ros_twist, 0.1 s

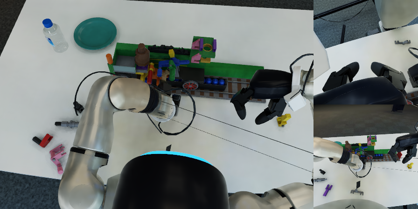R 235 -181 205, -47 11 -88, 19 98 2, 25, tips -15 63 132, -15 95 129, -51 38 63. L 373 42 84, 100 3 -2, -2 16 -99, 12, tips 2 70 124, 4 89 130, 43 37 57. Camera -4 10 699, 44 6 -90, 14 -99 0

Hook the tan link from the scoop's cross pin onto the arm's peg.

right_twist: {linear: {x: 0.000, y: 0.000, z: 0.000}, angular: {x: 0.00, y: 0.00, z: 0.00}}
right_gripper: {position: 0.030}
right_thumb: {thumb_x: 0.000, thumb_y: 0.000, thumb_z: 0.000}
right_index: {index_x: 0.000, index_y: 0.000, index_z: 0.000}
right_middle: {middle_x: 0.000, middle_y: 0.000, middle_z: 0.000}
left_twist: {linear: {x: 0.000, y: 0.000, z: 0.000}, angular: {x: 0.00, y: 0.00, z: 0.00}}
left_gripper: {position: 0.000}
left_thumb: {thumb_x: 0.000, thumb_y: 0.000, thumb_z: 0.000}
left_index: {index_x: 0.000, index_y: 0.000, index_z: 0.000}
left_middle: {middle_x: 0.000, middle_y: 0.000, middle_z: 0.000}
